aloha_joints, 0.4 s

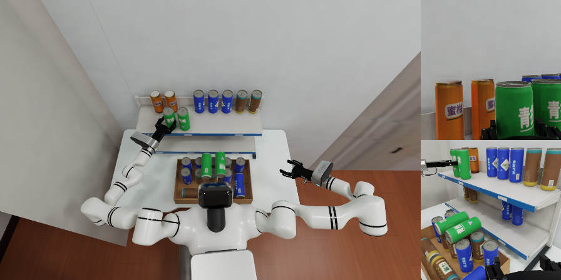R joints -26 21 -125 -86 20 -69 49, 270 -364 328, 61 61 -50, 71 -71 0, 62. L joints -15 -70 118 94 124 -14 -188, 533 213 388, 88 -47 1, -47 -88 0, 61. Camera -150 29 1319, 51 -2 -86, -5 -100 0
[-0.258, -1.217, 2.063, 1.638, 2.161, -0.246, -3.288, 0.98, -0.446, 0.365, -2.177, -1.499, 0.353, -1.201, 0.855, 1.00]

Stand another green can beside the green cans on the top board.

[-0.071, -1.094, 2.001, 1.842, 2.125, -0.192, -3.292, 1.00, -0.446, 0.365, -2.177, -1.499, 0.353, -1.201, 0.855, 1.00]
